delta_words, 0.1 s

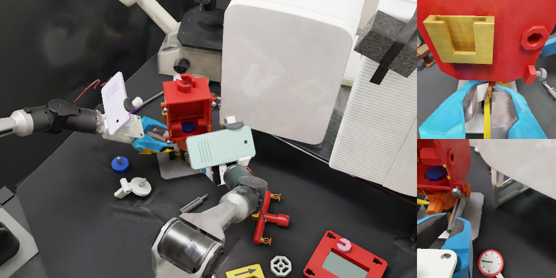R 7 1017 766, -22 54 81, 96 -1 27, 14. L -104 1024 829, 84 50 20, 22 0 -97, 10. Camera 1119, 0 78 63, 100 0 0

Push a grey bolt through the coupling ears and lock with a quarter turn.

R down 1 away 7 tipleft 1 close 14 L right 0 close 10
